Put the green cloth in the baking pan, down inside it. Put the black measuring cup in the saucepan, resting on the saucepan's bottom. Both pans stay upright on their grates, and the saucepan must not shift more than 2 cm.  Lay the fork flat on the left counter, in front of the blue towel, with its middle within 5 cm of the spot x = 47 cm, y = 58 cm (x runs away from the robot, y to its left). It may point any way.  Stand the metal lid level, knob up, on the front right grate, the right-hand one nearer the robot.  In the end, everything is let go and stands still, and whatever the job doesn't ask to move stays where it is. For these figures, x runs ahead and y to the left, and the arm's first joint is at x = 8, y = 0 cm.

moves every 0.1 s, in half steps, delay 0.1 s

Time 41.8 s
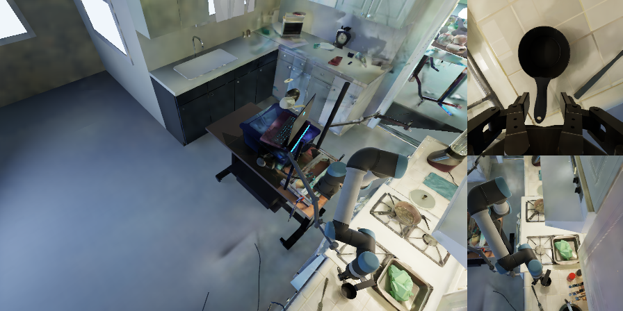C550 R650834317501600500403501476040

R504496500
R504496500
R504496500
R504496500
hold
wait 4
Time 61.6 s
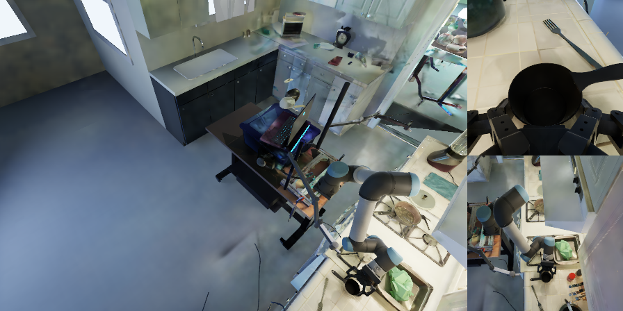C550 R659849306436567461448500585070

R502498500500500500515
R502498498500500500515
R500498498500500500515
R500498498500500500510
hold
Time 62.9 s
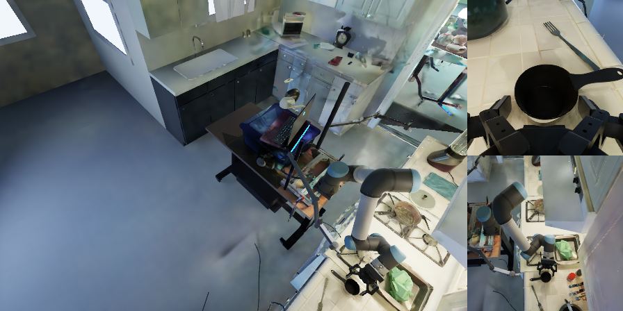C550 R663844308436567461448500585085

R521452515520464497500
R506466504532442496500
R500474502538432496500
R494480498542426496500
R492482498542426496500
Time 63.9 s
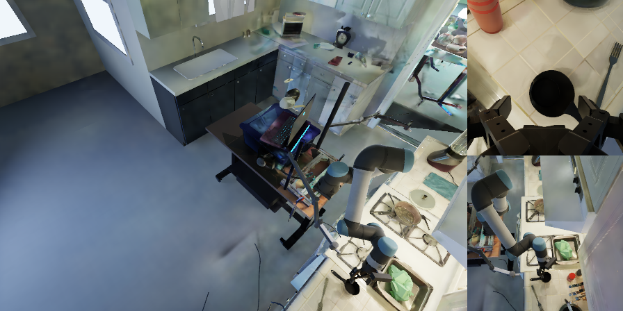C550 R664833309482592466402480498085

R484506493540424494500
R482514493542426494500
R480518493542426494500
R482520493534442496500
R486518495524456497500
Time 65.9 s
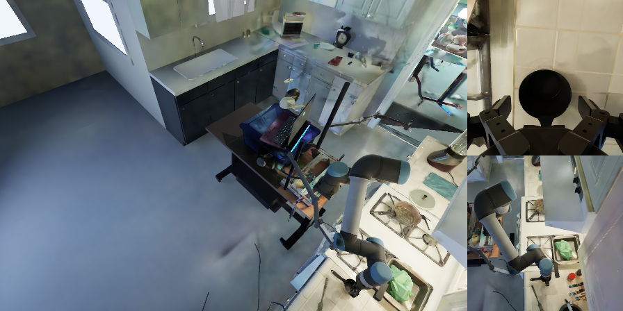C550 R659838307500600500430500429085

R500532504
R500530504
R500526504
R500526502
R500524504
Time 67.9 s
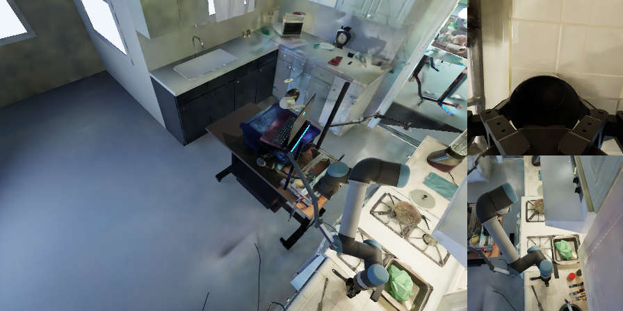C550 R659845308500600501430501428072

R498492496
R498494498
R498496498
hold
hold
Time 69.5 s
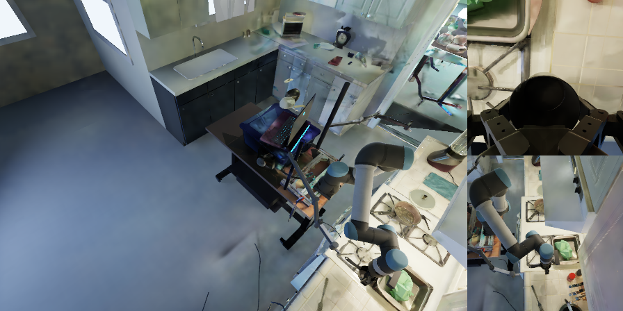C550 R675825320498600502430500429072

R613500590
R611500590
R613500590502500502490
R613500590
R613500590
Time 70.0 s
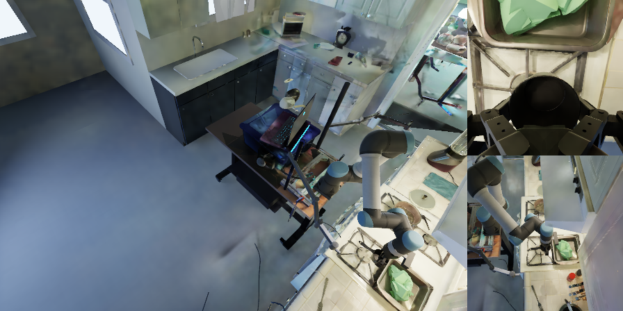C550 R700824340497600503430500429072

R611502592
R611502592502500500490
R611502592
R613500590504500502490
R613502592
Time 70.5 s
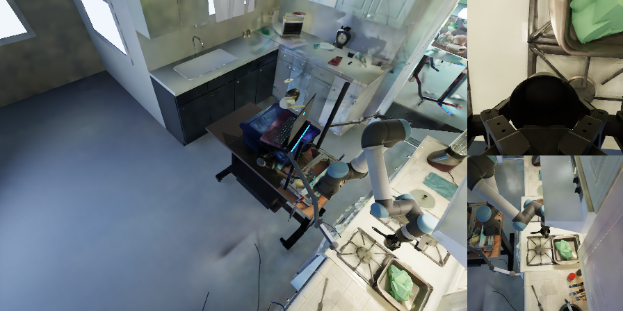C550 R725823360496600504430500429072

R611502592
R609502592
R611502592502500502490
R611504594
R611508594504500502490
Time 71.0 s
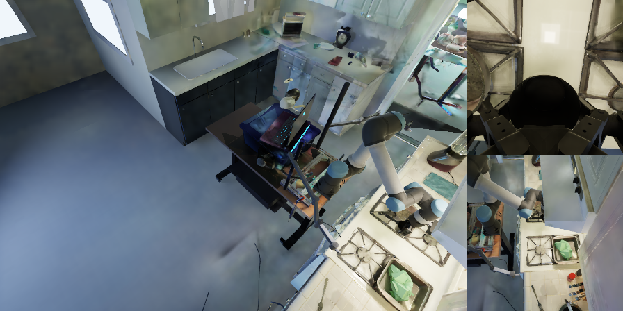C550 R751823381495600505430500429072

R609510592
R609514590
R609514588502498502490
R596516575
R581514564
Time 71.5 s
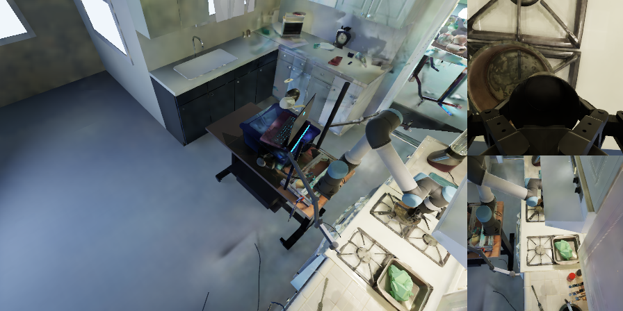C550 R775825401494600506430500429072

R554514543
R536510530502500502490
R517506513
R510504507
R504504502
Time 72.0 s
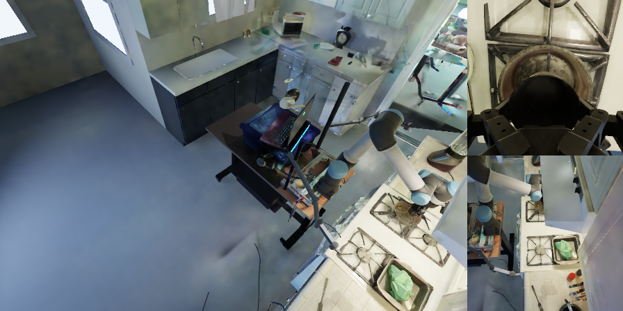C550 R785826409493600507430500429072

R502504502
R502504502
R502504502
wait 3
R500512500
R500524498
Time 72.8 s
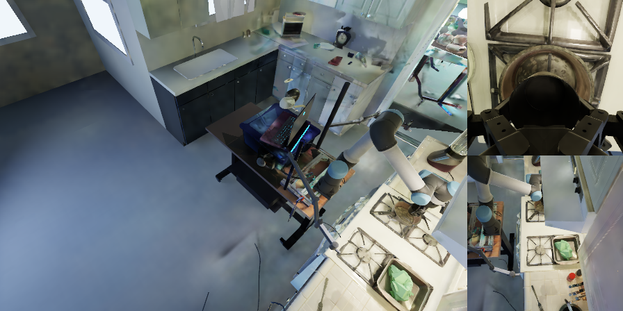C550 R785827409493599507430500429072

R498546498
R498560500
R496564502
R496560502
R496544502
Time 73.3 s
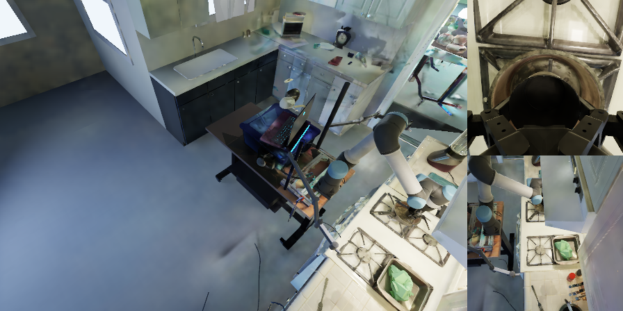C550 R786837408493600506430500429072

R496532502
R496516502
R496510504
R496504504502500500514
R496502504502500500513
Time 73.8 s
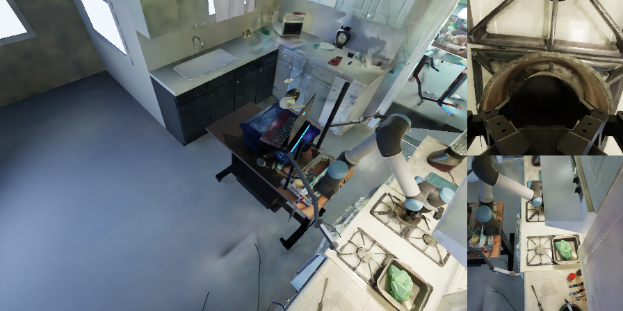C550 R786842408493600507430500429072

R496502502500500500513
R494502502500500500508
hold
hold
hold
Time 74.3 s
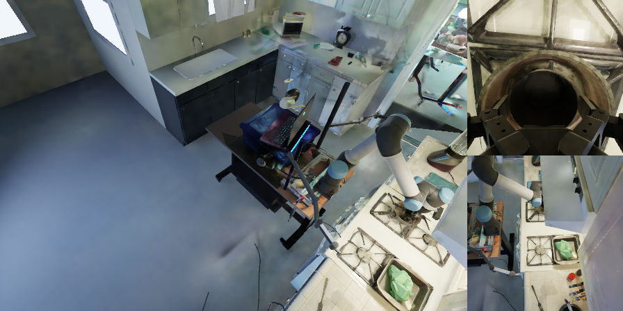C550 R785842409493600507430500429084

hold
R500488500
R500478500
R502448500
R502426498498500498500
R518410507496500496500
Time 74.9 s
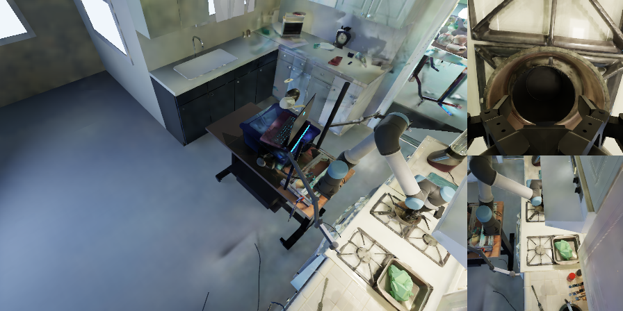C550 R785837409493599507430500429084

R531412518496500496500
R566438544496500496492
R589464563496500496492
R610490580496500496486
R612496580496500496493
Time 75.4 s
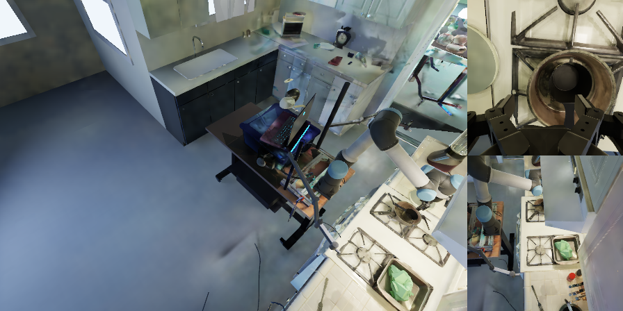C550 R797823418496600504430500428076

R614504582496502496487
R612508582496502496493
R606520578498502498488
R598530569498500498494
R581542556498500498490
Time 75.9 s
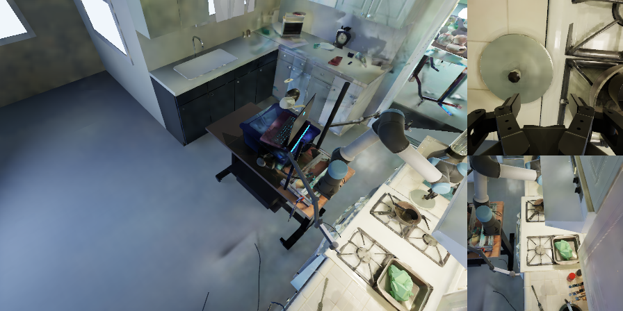C550 R821825436498600502430500429060

R566548546496500496495
R542542530498502498493
R529532520
R516516507
R510508503
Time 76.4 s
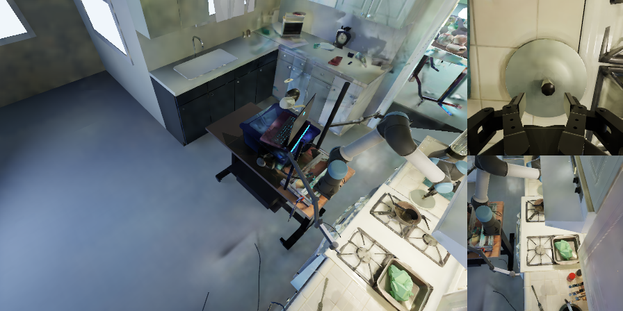C550 R832833444499600501430500429049

R506500500
R504500500
R504500500
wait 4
R498510498
R496518494
R494534492
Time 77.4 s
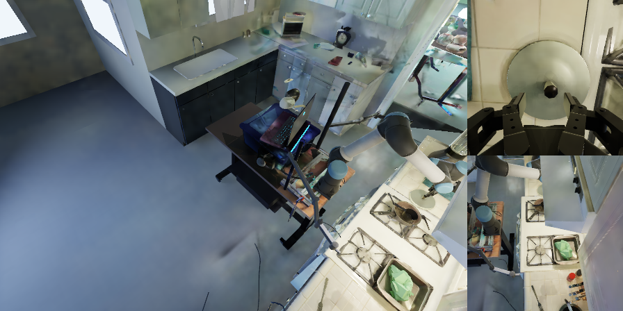C550 R833834444500600501430500429049

R492544492
R492548496
R492542498
R494532498
R494524498
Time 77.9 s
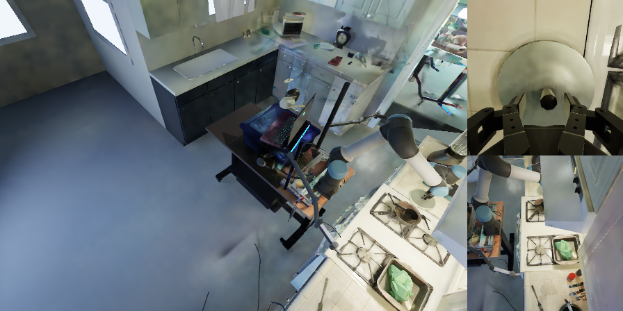C550 R832843443500600501429500429049

R494514498
R494508500
R494504500500498500460
R494504500500498500460
R496502500500498500460
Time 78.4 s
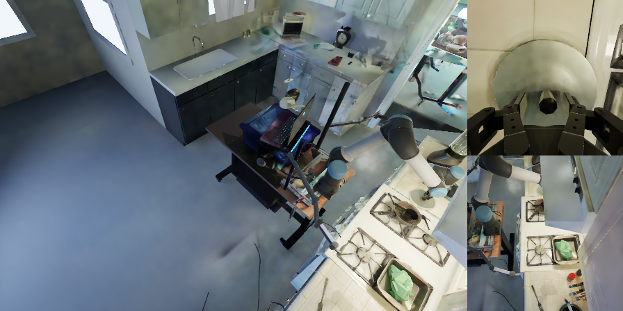C550 R832845443500600501430500429040

R500498498500500500468
R500496500500500500480
R500496500500500500481
R500490500500500500481
R502486500498500500481
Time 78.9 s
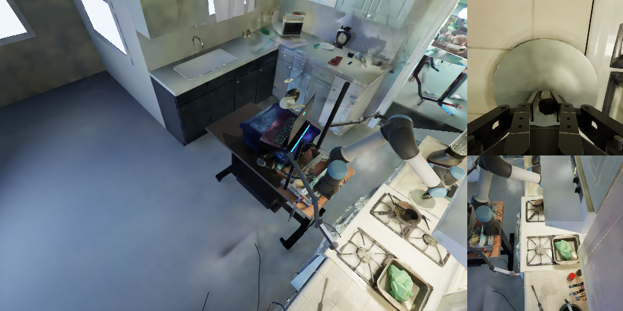C550 R831845443500600501430500429019

R502480500
R502480498
R502484498
R504490498
R504492500
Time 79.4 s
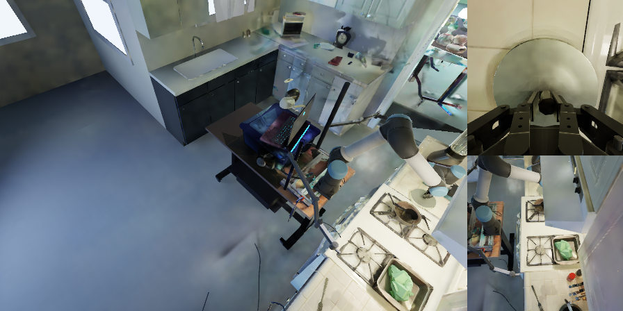C550 R831843443499600500430500429019

R504492500
R504494500
R504494500
R502496500
hold
hold
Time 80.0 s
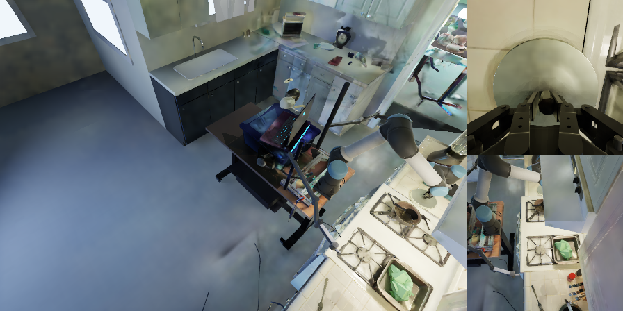C550 R831842443500600500430500429019

hold
R500486500
R500472500
R500436500
R500410500
R487388489
R473386481
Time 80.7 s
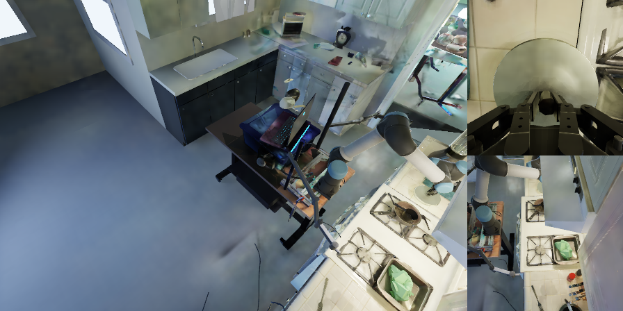C550 R831830443500600500430500429019

R432410454
R404436433
R377474413
R371492411
R365508411
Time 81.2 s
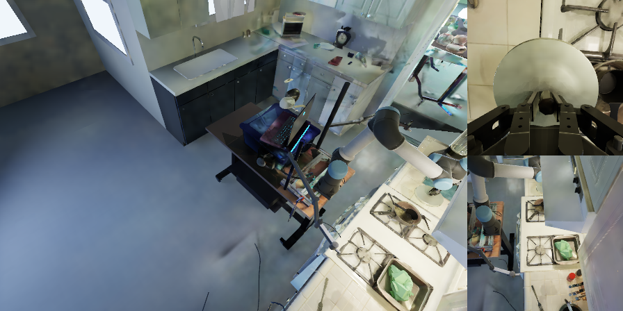C550 R813814430500600500430500429019

R365508411
R365508411
R365508411
R365508411
R365510411
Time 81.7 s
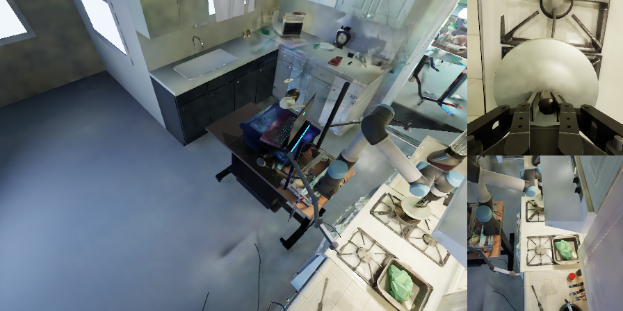C550 R782814409500600500430500429018

R365510413
R365510413
R365508413
R365508413
R365510413
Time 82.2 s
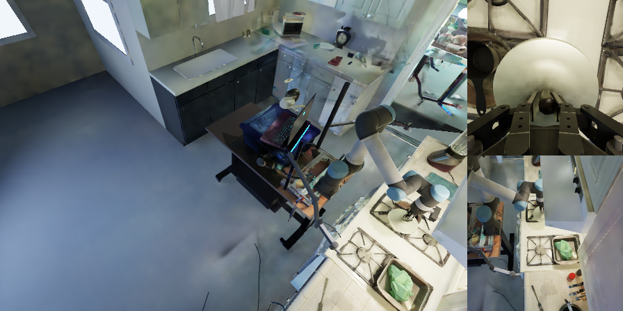C550 R752815389500600499430500429018

R367510413
R367510413
R366510415
R365516413
R367518411
